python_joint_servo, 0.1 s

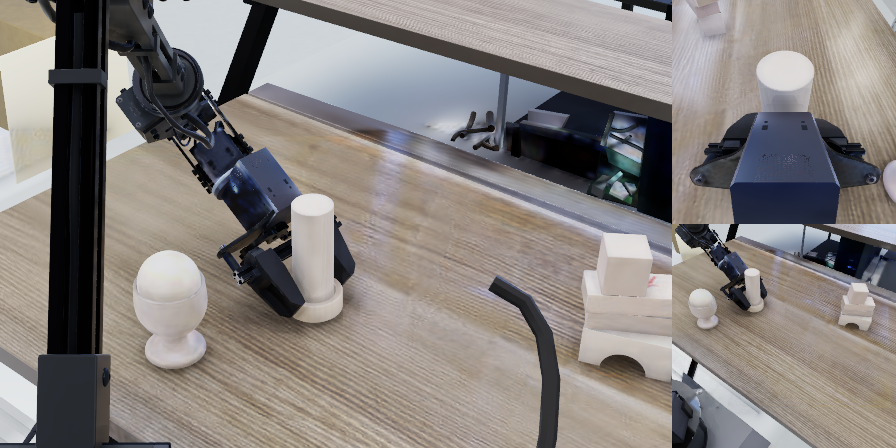R joints 37 40 3 -38 92 146, 291 98 24, -8 -83 -56, -100 10 0, 41. Camera -195 -302 474, 67 52 -54, 62 -79 0
arm.servo_j([0.648, 0.702, 0.053, -0.656, 1.599, 2.542])
arm.gripper.move(0.041)

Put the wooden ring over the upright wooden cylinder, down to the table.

arm.servo_j([0.648, 0.702, 0.053, -0.656, 1.597, 2.542])
arm.gripper.move(0.052)
